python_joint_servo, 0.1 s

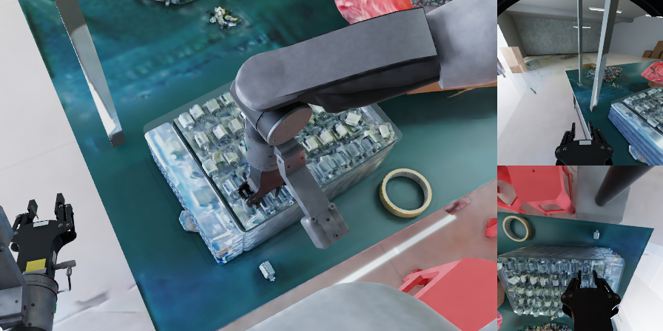R joints 109 44 -123 -114 -5 -26 65, 333 -145 147, 1 0 -100, -5 100 0, 27. L joints 10 34 17 -125 -34 32 14, 469 151 181, 88 -29 -37, -31 -95 0, 33. Camera 100 19 841, 38 -22 -90, -50 -87 0
right.servo_j([1.906, 0.768, -2.142, -1.984, -0.085, -0.462, 1.138])
right.gripper.move(0.027)
left.servo_j([0.174, 0.590, 0.290, -2.175, -0.602, 0.560, 0.250])
left.gripper.move(0.033)

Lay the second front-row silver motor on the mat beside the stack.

right.servo_j([1.888, 0.746, -2.182, -1.968, -0.118, -0.454, 1.088])
right.gripper.move(0.026)
left.gripper.move(0.034)
